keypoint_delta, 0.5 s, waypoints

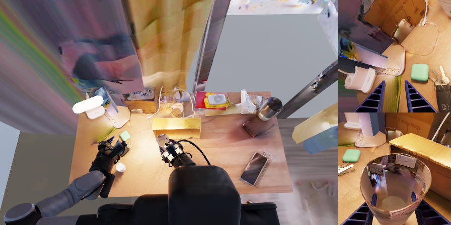R -48 1136 302, -58 39 72, 76 -5 64, 52. L -287 1062 300, 14 53 84, 64 60 -48, 30. Camera 1239, -1 92 39, 100 2 0

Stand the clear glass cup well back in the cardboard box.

R496531499531500527468504474 L500500500503503498497497502
